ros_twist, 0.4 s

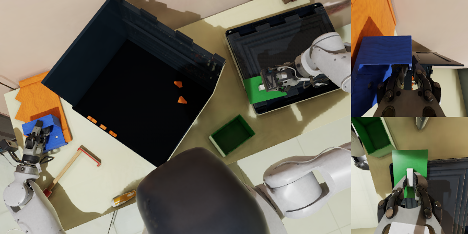R 273 -442 129, 12 52 -85, 96 -27 -2, 15. L 568 317 89, 77 -63 -5, 6 0 100, 4. Camera 169 -7 1166, 16 -10 -98, -51 -86 0

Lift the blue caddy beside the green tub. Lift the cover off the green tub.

right_twist: {linear: {x: 0.049, y: -0.114, z: -0.041}, angular: {x: -0.03, y: 0.01, z: -0.23}}
right_gripper: {position: 0.000}
left_twist: {linear: {x: 0.000, y: 0.000, z: 0.000}, angular: {x: 0.00, y: 0.00, z: 0.00}}
left_gripper: {position: 0.000}
